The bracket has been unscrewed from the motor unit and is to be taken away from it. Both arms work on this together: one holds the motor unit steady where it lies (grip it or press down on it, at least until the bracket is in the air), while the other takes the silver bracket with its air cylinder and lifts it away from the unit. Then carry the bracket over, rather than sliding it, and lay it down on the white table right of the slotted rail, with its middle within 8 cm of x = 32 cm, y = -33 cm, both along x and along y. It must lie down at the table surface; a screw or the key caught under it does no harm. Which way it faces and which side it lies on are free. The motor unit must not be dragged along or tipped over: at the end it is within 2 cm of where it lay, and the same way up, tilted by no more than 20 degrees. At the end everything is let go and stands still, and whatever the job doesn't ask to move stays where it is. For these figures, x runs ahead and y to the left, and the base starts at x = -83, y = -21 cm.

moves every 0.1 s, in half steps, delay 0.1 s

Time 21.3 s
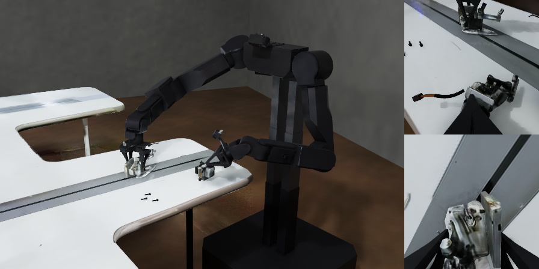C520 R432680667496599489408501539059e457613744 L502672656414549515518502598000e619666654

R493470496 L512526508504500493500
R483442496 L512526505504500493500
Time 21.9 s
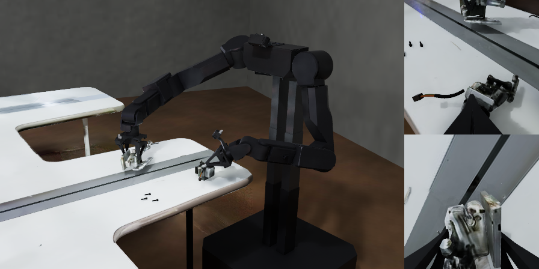C520 R428670669499600492409502540059e455607746 L502672656414549515518502598000e619666654

R475436495496494507490 L512526505502498491500
R486472498 L512526505502498491500
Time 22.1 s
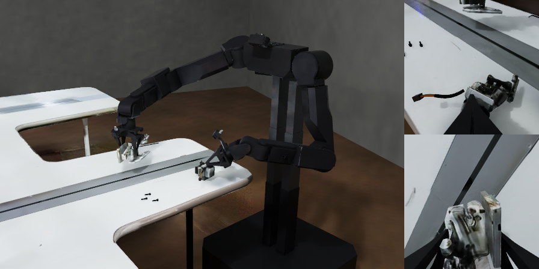C520 R424664669497600491408501540059e454602747 L502672656414549515518502598000e619666654

R490492502 L510526506504500493500
R496508502 L512526508504500493500
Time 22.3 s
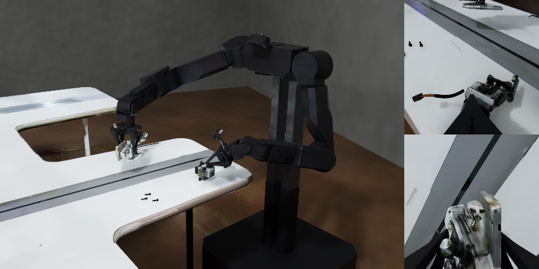C520 R424663670497599490408501539059e453601747 L502672656414549515518502598000e619666654

R499520504e497490500 L512526505504500493500
R502520504e498490499 L512526505502500491500
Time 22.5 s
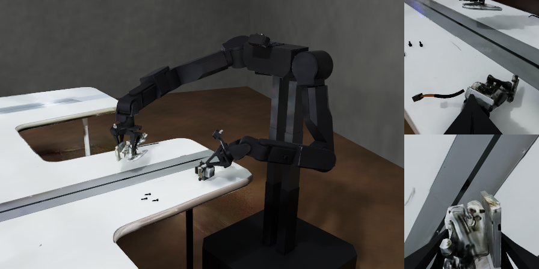C520 R424664669496599488408501538059e453601747 L502672656414549515518502598000e619666654

R499506507 L512526505502498491500
R492480494 L512526505504498493500
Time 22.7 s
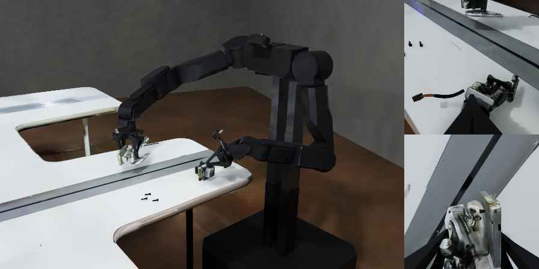C520 R425668671498600490407502538059e453600747 L502672656414549515518502598000e619666654

R495480490 L510526506504500493500
R495480490 L510526506504500493500
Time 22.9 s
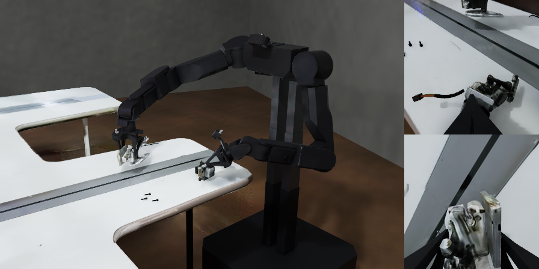C520 R425668671498600491408501538059e453600747 L502672656414549515518502598000e619666654

R495480490 L512526505504498493500
R495480490 L512526505502500491500
R495480490 L510526506504500493500
R495480490 L512526505504498493500
R494482492 L512526505502498491500
R495484493 L510526506504500493500
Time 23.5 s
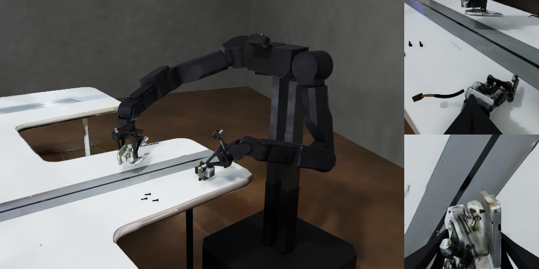C520 R424667671497599490408501538059e453600747 L502672656414549515518502598000e619666654

R498490496 L510526506502500494500
R500494497 L512526505504500493500
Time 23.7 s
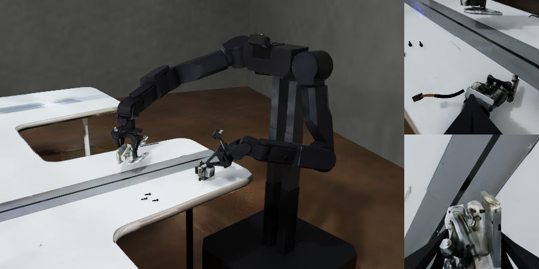C520 R424667671497599489408501538059e453600747 L502672656414549515518502598000e619666654

R500494497 L512526505502500491500
R500496497 L512526505502498491500
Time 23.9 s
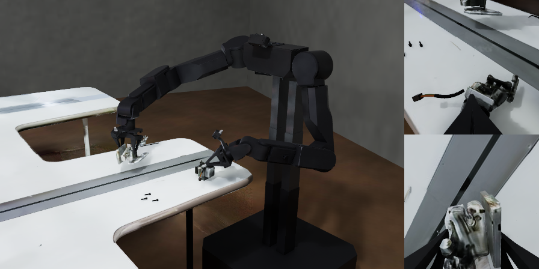C520 R424667671497599489408501538059e453600747 L502672656414549515518502598000e619666654

R500496497 L512526505502498491500
R500494497 L510526506504500493500
R501494498 L510524506502500494500
R500494497 L512526505504498493500
R500496497 L512526505502498491500
R498494499 L510526506502500491500
R500494497 L510526506504500493500
R500494497 L512526505504500493500
R491494508498502499490 L507516504502500491500
R481494516498504499490 L502508501502498491500
R455494543500518500490 L494492500
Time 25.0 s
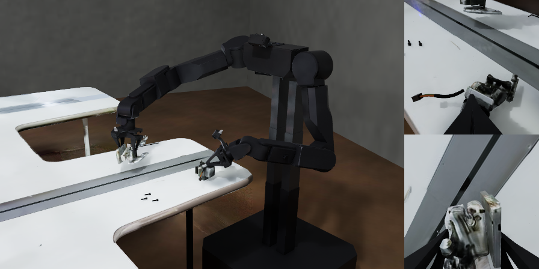C520 R423666671497599489408501538059e453600748 L502672656415550515518501598000e619666654

R431494565500528500490 L489476501
R424492574500540500490 L492454501
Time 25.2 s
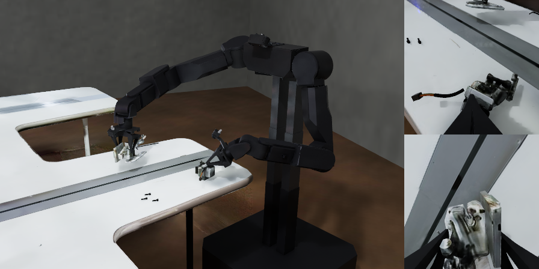C520 R419666675496599489410501543059e453599750 L503672656417553515518500598000e618666654

R425494575500548500490 L494434500
R437496565498546499490 L518420497499500510500
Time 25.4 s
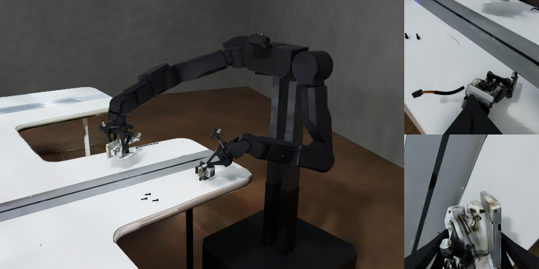C520 R411665683493599491418500557059e452598753 L503671656419557516518499598000e617666654

R444498557500546497490 L539416491498500512500
R449510554500542497490e499492504 L554436483496498507500
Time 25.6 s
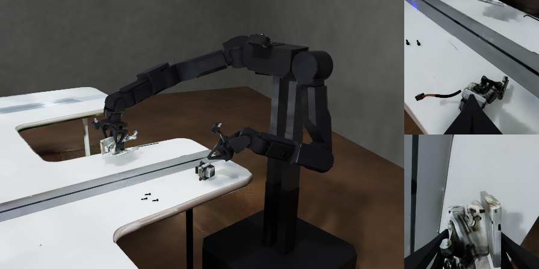C520 R404665689491599492428500570059e452598756 L505664657418555517520498598000e617666653

R454518551498538499490 L559456480496498505500
R468536538503524500490 L546474492
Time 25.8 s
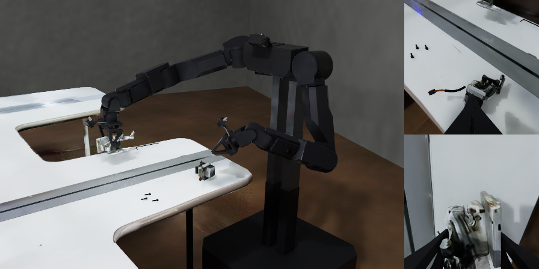C520 R399666693491599491439502579059e452598756 L509659655417554517520500598000e621665651

R483556523501512498490 L529478493
R502564510503506497490 L514482499
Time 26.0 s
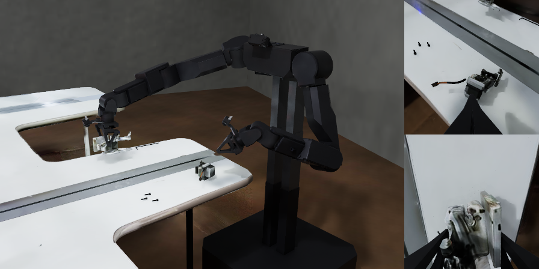C520 R394667698488599492446500584059e452598756 L513658654417554516520500598000e624664650

R518566500504502493490 L508488499
R523560491504498493490 L507490498
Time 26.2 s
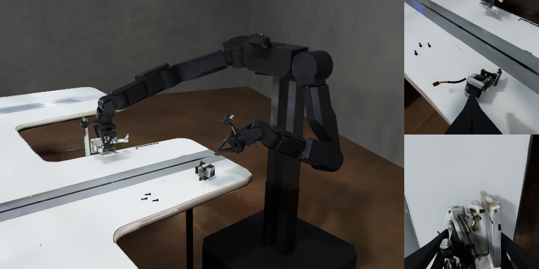C520 R393671700488599492448500585059e452599755 L514657654417553516520501598000e625664650

R518550491 L507490498
R515542497 L507490498
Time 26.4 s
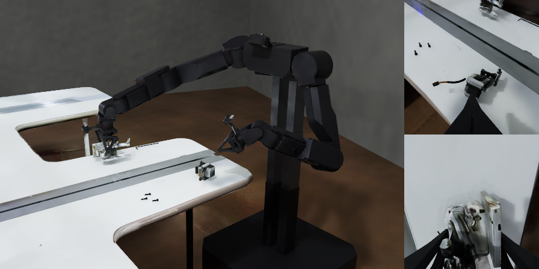C520 R394675699489599493448500585059e453601753 L514657654417553517520501598000e625664650

R517542501 L506490500
R517538501502498494490 L506492500
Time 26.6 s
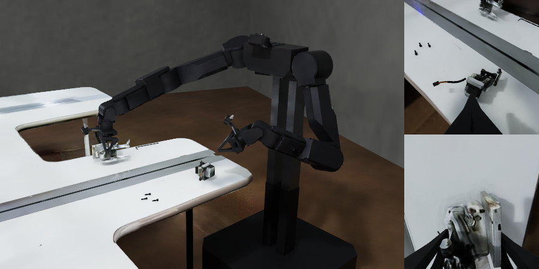C520 R393677699488599493448500585059e453602752 L514657654417553517520501598000e625664650

R518528497 L506492500
R517522496 L506492500
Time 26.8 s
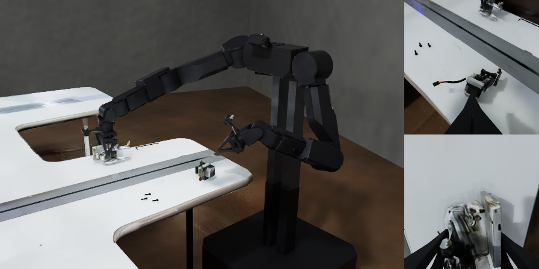C520 R394678699489599493447500585059e453603752 L514657654417553517520501598000e625664650

R518520494 L506492500
R518520494 L506492500
